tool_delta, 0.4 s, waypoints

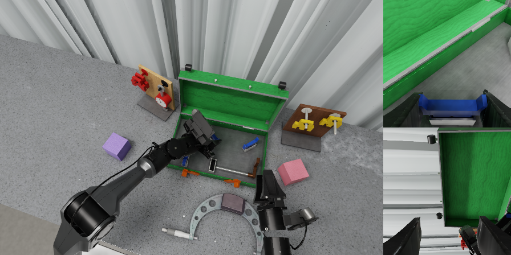R 185 609 168, -4 -5 100, -1 100 5, 52. L 71 761 356, 68 57 46, 55 0 -83, 55. Camera 807, 0 89 45, 100 0 0

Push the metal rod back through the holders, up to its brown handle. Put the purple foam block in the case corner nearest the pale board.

R509531521470479453484 L496500501500499500517
